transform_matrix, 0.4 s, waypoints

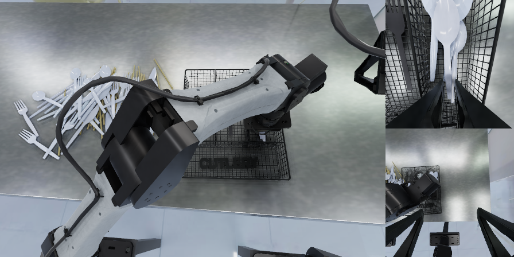R 271 -274 319, 49 1 -87, 1 -100 -1, 98. L 336 -160 29, 19 -8 -98, 6 -99 9, 22. Camera 62 -25 560, 43 8 -90, 8 -100 -5
right matrix: 0.870 0.009 0.493 0.271 0.005 -1.000 0.009 -0.274 0.493 -0.005 -0.870 0.319; gripper: 0.098
left matrix: 0.980 0.055 0.193 0.336 0.071 -0.994 -0.078 -0.160 0.187 0.090 -0.978 0.029; gripper: 0.022

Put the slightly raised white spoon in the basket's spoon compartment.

right matrix: 0.870 0.010 0.493 0.271 0.006 -1.000 0.009 -0.274 0.493 -0.005 -0.870 0.319
left matrix: 0.978 0.065 0.197 0.334 0.081 -0.994 -0.078 -0.140 0.191 0.092 -0.977 0.099; gripper: 0.023
